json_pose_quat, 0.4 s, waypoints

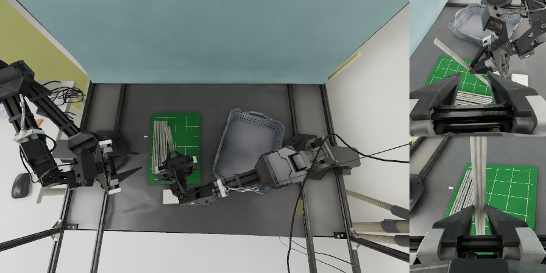R -19 126 121, 81 34 -48, 31 -94 -15, 17. L -71 211 260, 31 -83 -47, -95 -29 -13, 39. Camera -141 -5 809, 27 1 -96, 2 -100 0
{"right": {"position": [-0.019, 0.126, 0.121], "rotation": [0.143, -0.855, -0.100, -0.489], "gripper": 0.017}, "left": {"position": [-0.071, 0.211, 0.260], "rotation": [0.263, 0.668, -0.536, 0.445], "gripper": 0.039}}

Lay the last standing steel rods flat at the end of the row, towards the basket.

{"right": {"position": [0.002, 0.133, 0.110], "rotation": [0.156, -0.926, -0.074, -0.336], "gripper": 0.010}, "left": {"position": [-0.074, 0.210, 0.266], "rotation": [0.265, 0.667, -0.534, 0.447], "gripper": 0.040}}
